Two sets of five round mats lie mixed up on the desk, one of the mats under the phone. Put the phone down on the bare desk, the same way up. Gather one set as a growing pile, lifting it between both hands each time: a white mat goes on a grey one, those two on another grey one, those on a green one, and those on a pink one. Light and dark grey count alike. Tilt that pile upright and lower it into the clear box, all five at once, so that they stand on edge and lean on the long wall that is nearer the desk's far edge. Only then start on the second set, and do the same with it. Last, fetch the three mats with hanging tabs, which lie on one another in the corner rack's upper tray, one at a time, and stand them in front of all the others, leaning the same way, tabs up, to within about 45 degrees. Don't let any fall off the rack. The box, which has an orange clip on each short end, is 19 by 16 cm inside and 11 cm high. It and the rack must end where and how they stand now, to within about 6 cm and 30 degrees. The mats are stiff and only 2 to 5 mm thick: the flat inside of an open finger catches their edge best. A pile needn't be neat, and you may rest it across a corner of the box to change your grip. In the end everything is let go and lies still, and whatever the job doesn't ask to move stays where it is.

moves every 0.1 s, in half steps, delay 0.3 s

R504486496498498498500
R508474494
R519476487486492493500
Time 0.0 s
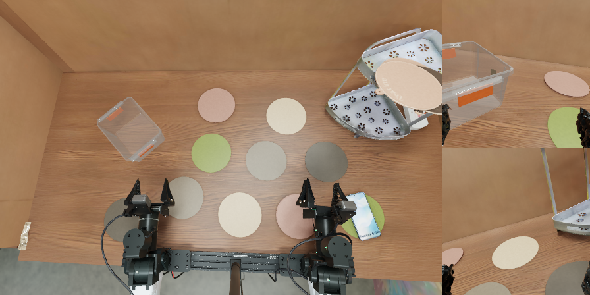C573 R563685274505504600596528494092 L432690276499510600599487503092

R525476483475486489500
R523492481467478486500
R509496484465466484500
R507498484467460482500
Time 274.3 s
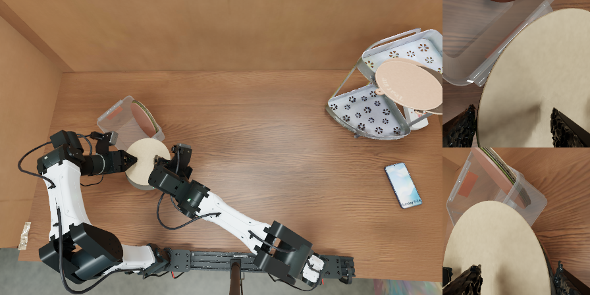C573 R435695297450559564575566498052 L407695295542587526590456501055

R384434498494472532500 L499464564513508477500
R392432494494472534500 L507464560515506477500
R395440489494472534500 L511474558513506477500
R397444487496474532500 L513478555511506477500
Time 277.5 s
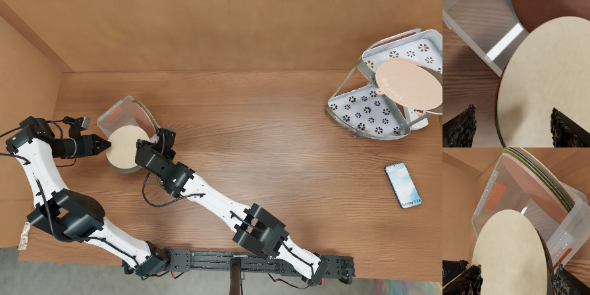C573 R422694308442552563567575501052 L384698308542586528590456501055

R500510502
R500510502
R500508500
R500508502
R500508502
R506490500 L490492503
R514472499500502502500 L478484503
R534440496 L448468507506498504500
R552404495502500504500 L426456504512496505500
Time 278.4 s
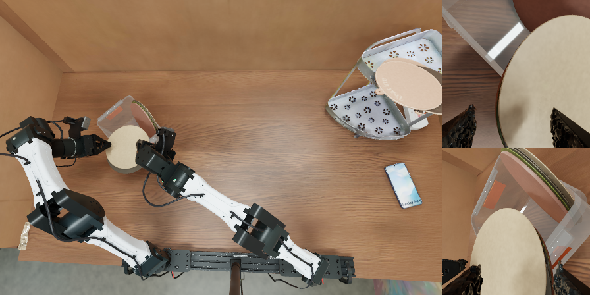C573 R422694308442552563567574501052 L384697307542587527590456501055

R554394491507500510500 L459462480516490497500
R545402488509500514500 L506476456515484485500
R533438482507498510500 L543480448513484477500
R535472474 L561468443519480473500
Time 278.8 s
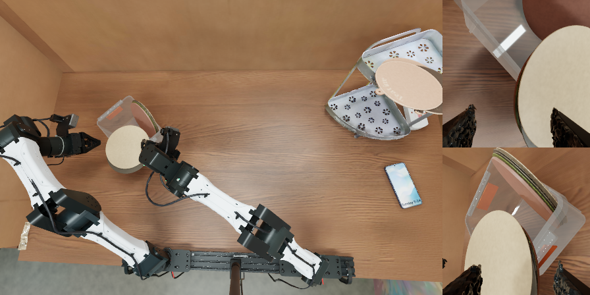C573 R430686308442551564567575500052 L374693306540586532590456504055

R543482472 L561466441525472471500
R553476471 L563474435524466465500
R553462473504500506500 L561480439524464461500
R553460473506500508500 L559484449524464459500
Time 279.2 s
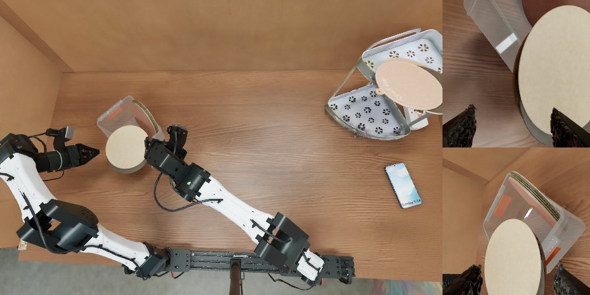C573 R436684305441551563566575501052 L380693297545580540585448509055

R553468473504500508500 L556484455526464459500
R553478473 L550484461526464459500
R553482473 L546484468526464459500
R551482471 L541484476526464459500
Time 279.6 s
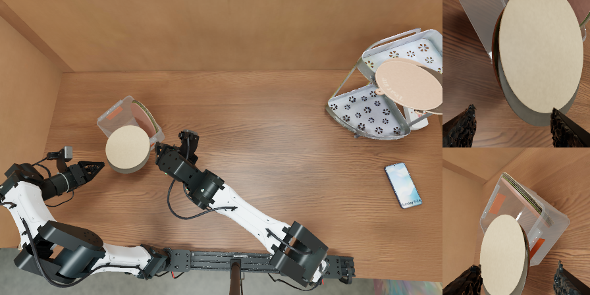C573 R446681300441548564564577502052 L387694285548566558571432519055

R551480471504498504500 L539486480526464457500
R549482471504498506500 L533486486526464457500
R551486473504500504500 L530486490526464455500
R551490473 L526486497526464453506
